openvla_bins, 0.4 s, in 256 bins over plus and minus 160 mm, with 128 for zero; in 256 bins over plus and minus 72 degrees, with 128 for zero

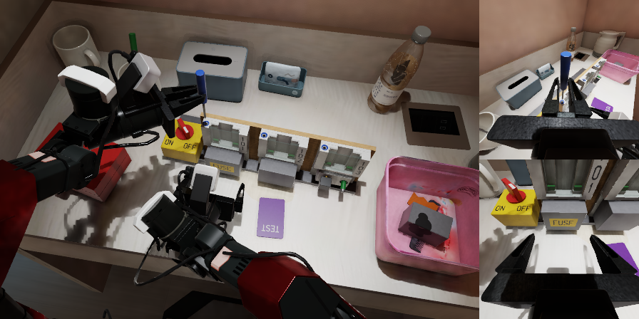R -47 48 723, 21 -54 82, 97 20 -11, 98. L -70 -112 605, 85 -37 38, 51 75 -41, 13. Camera 692, 0 -51 -86

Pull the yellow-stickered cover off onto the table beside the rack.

128 128 128 128 128 128 251 128 128 127 129 128 128 0
